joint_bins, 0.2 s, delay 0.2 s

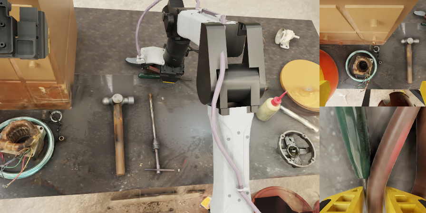R joints 5 144 108 -50 1 -78, 484 -169 16, 8 -1 -100, 99 -12 8, 20. L joints -15 78 97 -83 -7 -14, 278 159 380, 47 1 -88, 2 -100 0, 94. Camera 1 -4 702, 47 -16 -87, -8 -99 14

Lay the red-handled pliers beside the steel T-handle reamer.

128 129 132 124 128 128 99 128 128 128 128 128 128 255
